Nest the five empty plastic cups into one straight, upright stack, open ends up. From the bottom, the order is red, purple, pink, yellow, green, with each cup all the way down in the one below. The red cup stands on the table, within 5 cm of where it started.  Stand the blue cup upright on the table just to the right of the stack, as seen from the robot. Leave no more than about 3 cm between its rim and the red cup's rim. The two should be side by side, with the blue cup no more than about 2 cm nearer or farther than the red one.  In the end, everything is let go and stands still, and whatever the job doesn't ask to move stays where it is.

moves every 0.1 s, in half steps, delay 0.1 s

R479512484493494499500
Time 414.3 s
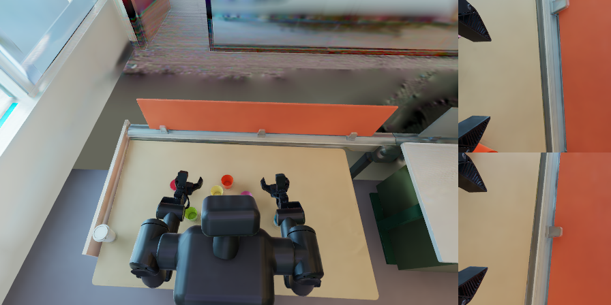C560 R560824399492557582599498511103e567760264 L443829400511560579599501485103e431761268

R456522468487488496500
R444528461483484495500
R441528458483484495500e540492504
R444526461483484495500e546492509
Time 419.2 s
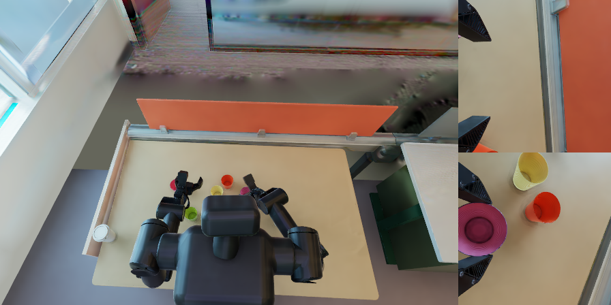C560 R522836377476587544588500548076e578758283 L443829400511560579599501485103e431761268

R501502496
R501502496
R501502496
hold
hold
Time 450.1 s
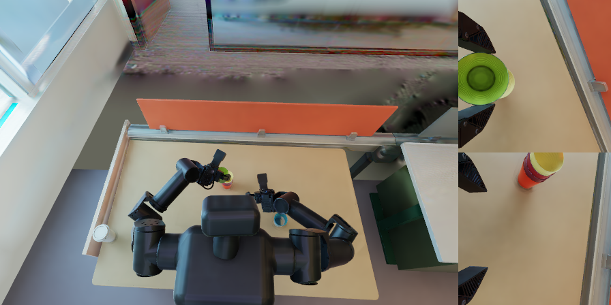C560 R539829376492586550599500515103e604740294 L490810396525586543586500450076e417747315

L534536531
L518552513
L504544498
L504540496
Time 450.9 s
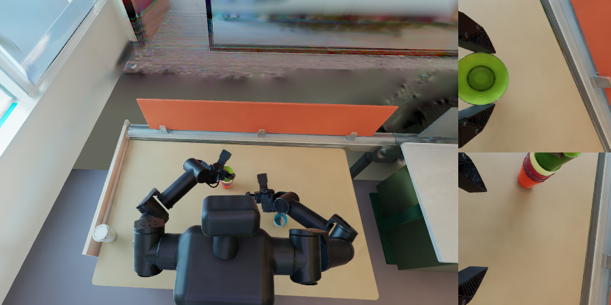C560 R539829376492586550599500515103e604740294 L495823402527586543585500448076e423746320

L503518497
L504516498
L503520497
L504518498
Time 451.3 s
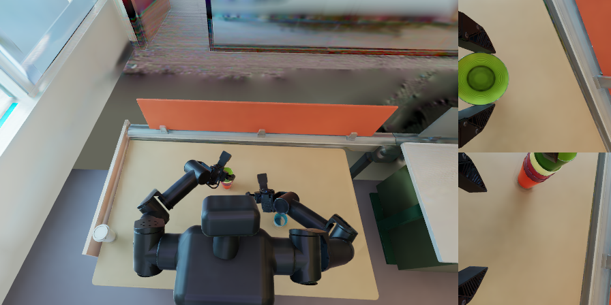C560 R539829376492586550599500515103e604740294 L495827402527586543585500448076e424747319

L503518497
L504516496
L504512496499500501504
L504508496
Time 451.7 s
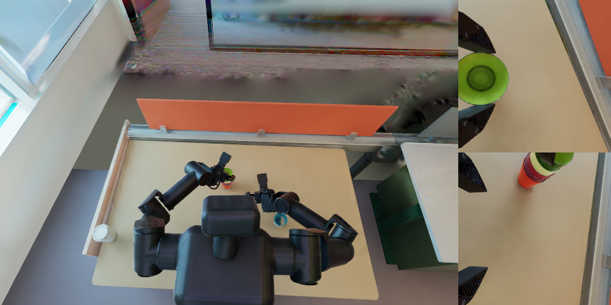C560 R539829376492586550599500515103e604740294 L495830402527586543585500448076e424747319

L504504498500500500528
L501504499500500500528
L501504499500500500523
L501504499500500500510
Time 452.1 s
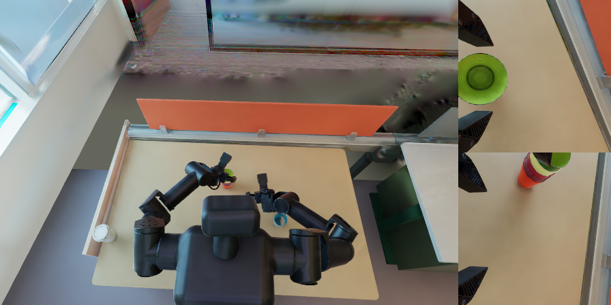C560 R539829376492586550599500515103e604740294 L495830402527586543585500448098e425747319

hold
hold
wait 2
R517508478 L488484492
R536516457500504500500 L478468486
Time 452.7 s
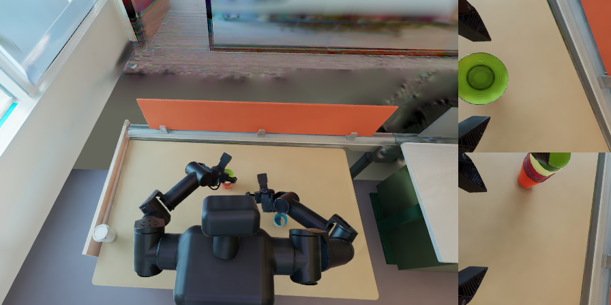C560 R540829375492586550599500515103e605740292 L495830401527586543585500447104e424748318

R549524442499508499500 L458472481500492500500
R545526438497508500500 L446486476500484500500
R545524441497508500500 L442504466500480500500
R546524442499508499500 L444510463500480500500
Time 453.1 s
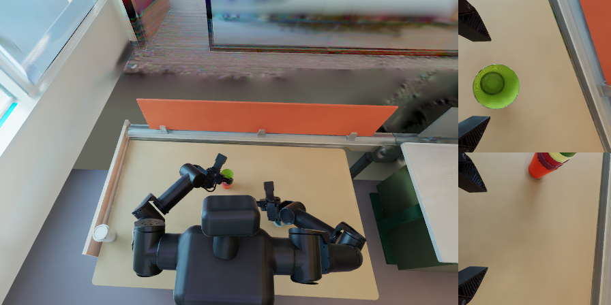C560 R548833366495586550599500510103e610737285 L488826398524586545589500454104e418749313

R545524441500506500500 L446514462499480501500
R545524438500506500500 L446512465499480501500
R546526437499508499500 L447514466499480499500
R543526437497508500500 L447516466499478499500
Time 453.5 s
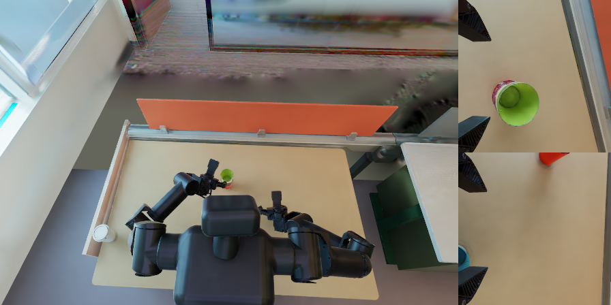C560 R557837356498586551600500505103e615733278 L478828391517586548594500467104e414752304

R542524441497506500500 L465510476499486501500
R537520450 L487504488
R529518459499504499500
R517512475e500496482 L497496503
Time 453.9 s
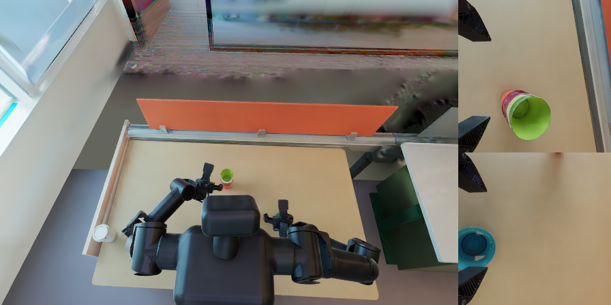C560 R565840346499586551600500501103e617729273 L473830387513587548597500474104e411753298

R514510478 L497496503
R516506482500502500500 L497496503
R515508481
R513508485500502500500
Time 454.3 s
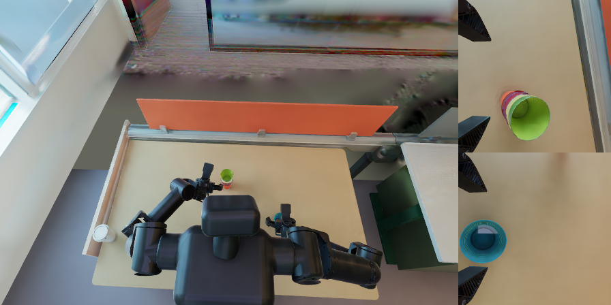C560 R568842342500586551600500499103e618728270 L472829387513587548597500474104e411753298

R512506487
R512506487499502499500
R511506485
R509506487
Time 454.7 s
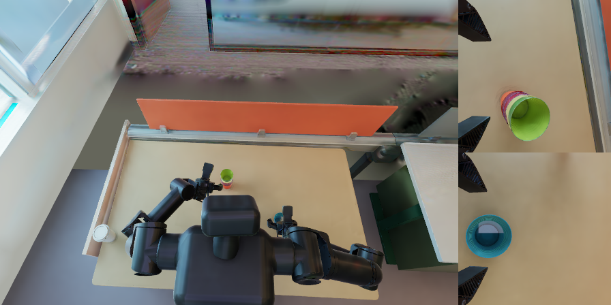C560 R570843340501586551600500498103e618727269 L472829387513587548597500474104e411753298

R509504490
R504502496
hold
hold
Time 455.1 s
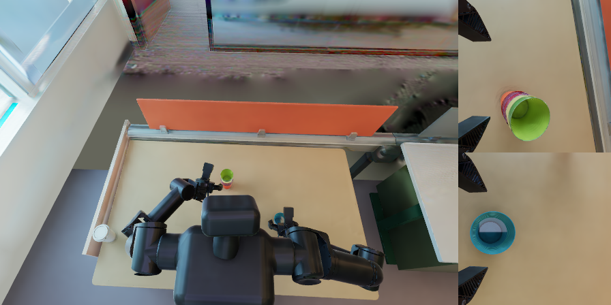C560 R571843338501586550600500498103e619727269 L472829388513587548597500474104e411753298

hold
R505514510
R510526522
R509532529500502500488
R505532531501502501488
R501526525501502501488
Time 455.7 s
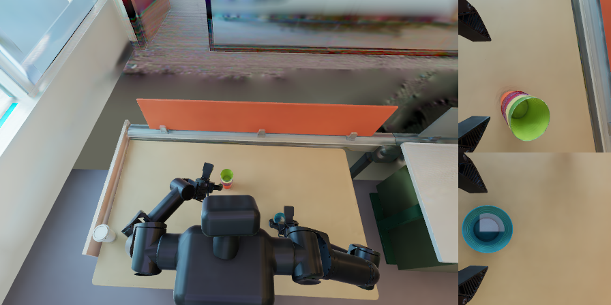C560 R573849341501587550600500498099e617730270 L472829388513587548597500474104e411753298

R502520518500500500494
R499510513500500500472
R499502507501500499474
R497498503500500500479
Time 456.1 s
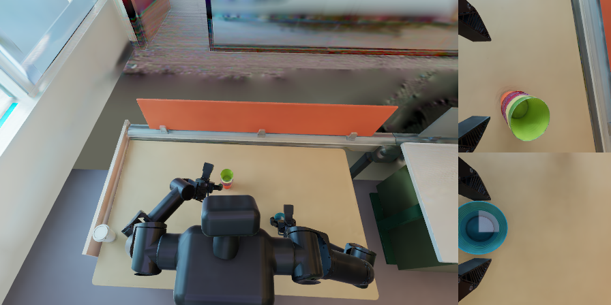C560 R573852344502587550600500497076e614733271 L472829388513587548597500474104e411753298

R499498501500500500488
R497488503500500500488
R497478503501500501488
R499456504
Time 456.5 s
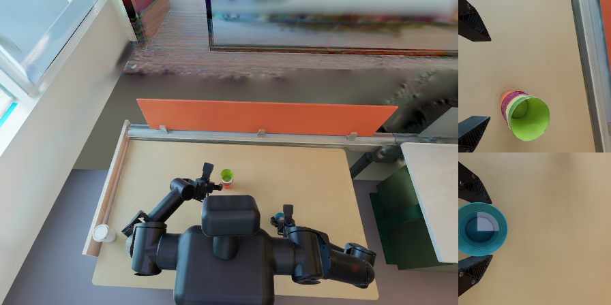C560 R572850344501587550600500497076e616731271 L472829388513587548597500474104e411753298

R503440503
R500424503
R499418501
R499448501
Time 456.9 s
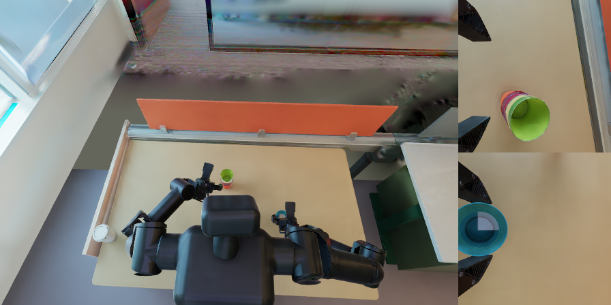C560 R573839344501587550600500497076e620725271 L472829388513587548597500474104e411753298

R499482501
hold
hold
hold
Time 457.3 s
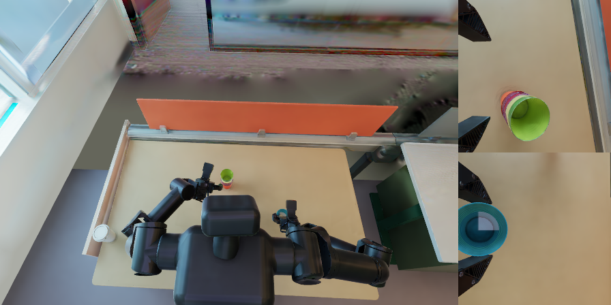C560 R573835344501586550600500497076e622721272 L472829388513587548597500474104e411753298

R484486515500490500490
R468476533500480500490
R455474556503476500490
R451482564503474500490
R444492565503474503490
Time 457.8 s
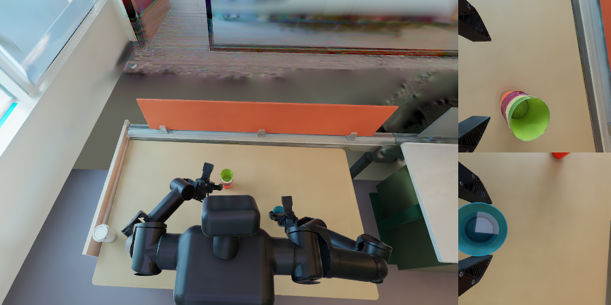C560 R566832349495587549599500511076e622722275 L472829388513587548597500474104e411753298

R448496567503476500490
R448498564503476500490
R445498564503474503490
R447500562503474500490
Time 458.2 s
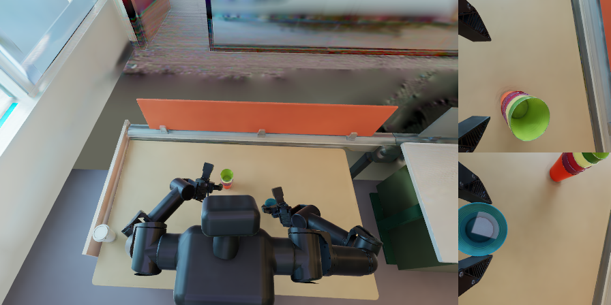C560 R555833360485587547595500530076e617728282 L472829388513587548597500474104e411753298

R447502562503476500490
R444500563501476501490
R447500562501476501490
R445500564503474500490
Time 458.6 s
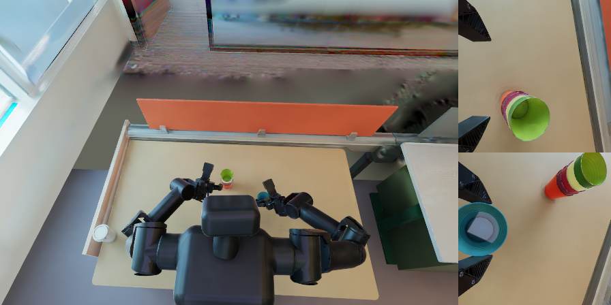C560 R545834370476587543588501547076e611734291 L472829388513587548597500474104e411753298

R445500561503474500490
R445500561501474501490
R445500561501474501490
R447502562503476500490e451512555
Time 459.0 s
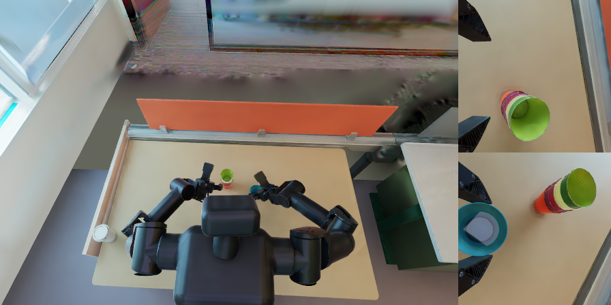C560 R534835381468587538578501563076e603737302 L472829388513587548597500474104e411753298

R447504560503476500490e446510554
R445508555501476501490
R445508558501474501490
R448514558500474500490
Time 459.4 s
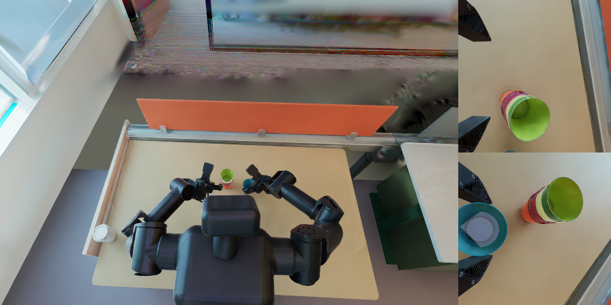C560 R523838392460586531563501578076e592738314 L472829388513587548597500474104e411753298

R453518555501476499490
R469512537503486500490
R481520524503494500490
R489530515
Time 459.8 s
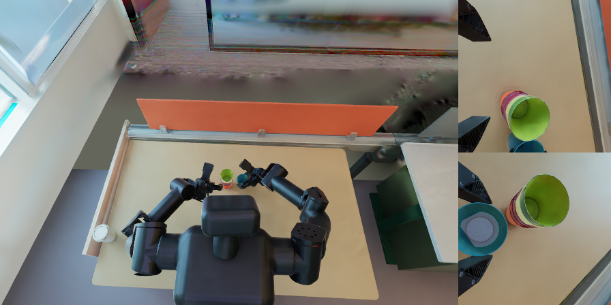C560 R516841399457586527554500584076e582738322 L472829388513587548597500474104e411753298

R488532511500496500490
R488522511
R495520509
R495514506
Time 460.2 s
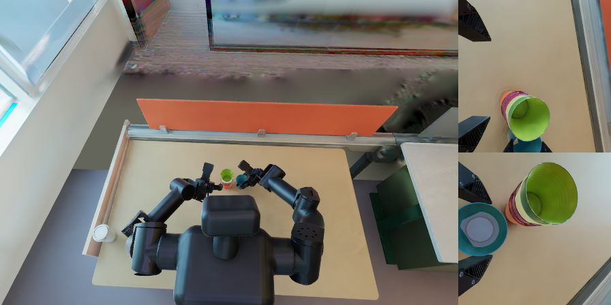C560 R515847401457586526553500585076e575740323 L472829388513587548597500474104e411753298

R497514503
R497514500
R496516499
R496514499
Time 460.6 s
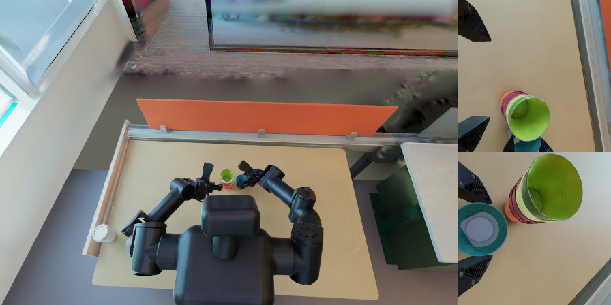C560 R515850401457586527553500585076e572741324 L472829388513587548597500474104e411753298

R496508499
R497504500
R496502499500500500514
R496502499500500500514
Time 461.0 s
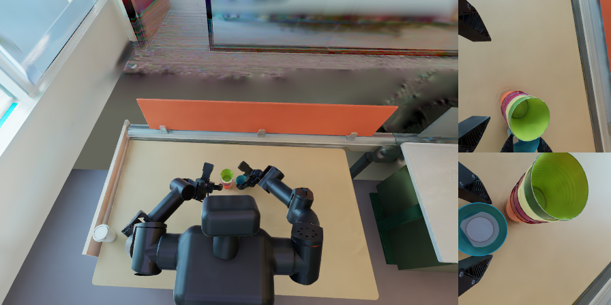C560 R515852401457586527553500585077e570741324 L472829388513587548597500474104e411753298

R496500499500500500512
R497500500500500500505
hold
hold
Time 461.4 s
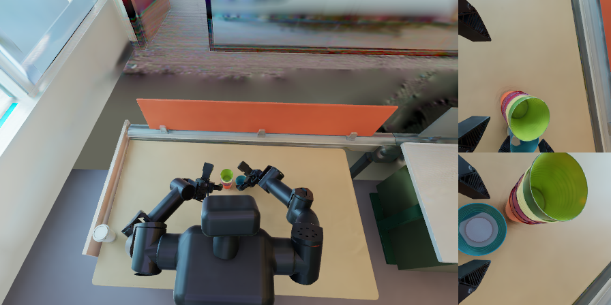C560 R515852401457586527553500585089e571741324 L472829388513587548597500474104e411753298

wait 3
R500478500
R500456500
R508428500
R517412499
R528406493501498501509
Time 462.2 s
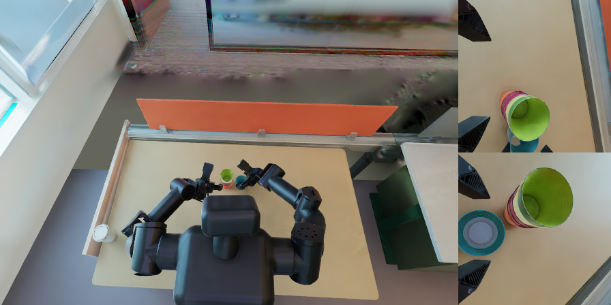C560 R515843399457587526553501585089e579738323 L472829388513587548597500474104e411753298

R536408487501498501509
R542410484503500500512
R542410484503500500508
R525444493501500501505
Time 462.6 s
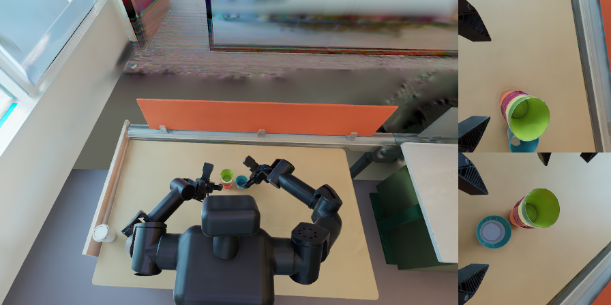C560 R522825396457586526552501585099e594732320 L472829388513587548597500474104e411753298

R511478502
hold
hold
hold
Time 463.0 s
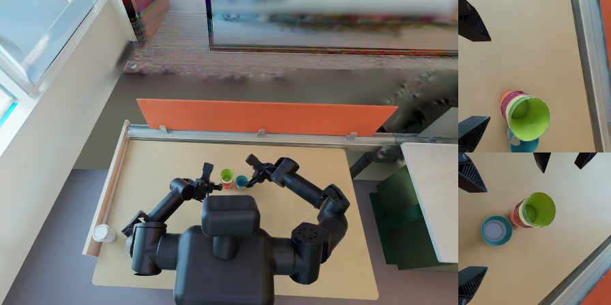C560 R523821395456586526552501585102e598729319 L472829388513587548597500474104e411753298

hold
hold
hold
hold
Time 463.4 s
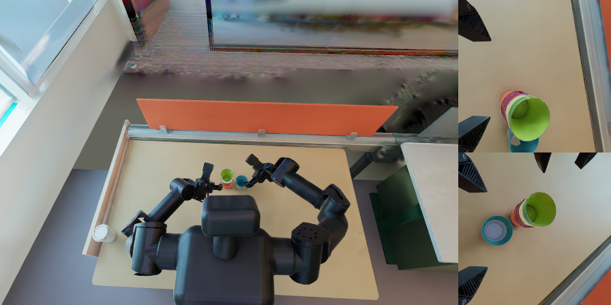C560 R524820395456586526552501585102e598729318 L472829388513587548597500474104e411753298

hold
hold
hold
hold
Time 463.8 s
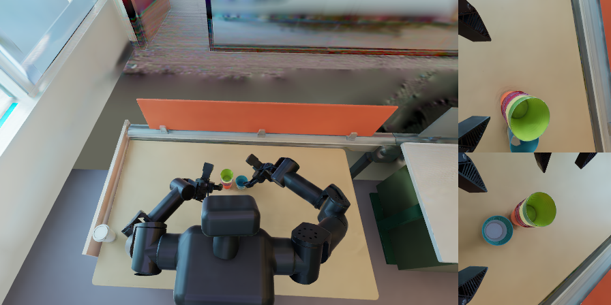C560 R524820395456586526552501585102e598729318 L472829388513587548597500474104e411753298

hold
hold
hold
hold
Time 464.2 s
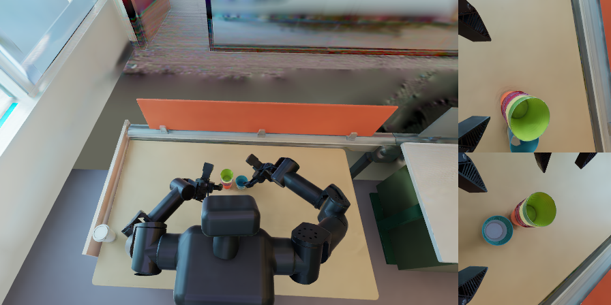C560 R524820395456586526552501585102e598729318 L472829388513587548597500474104e411753298

done
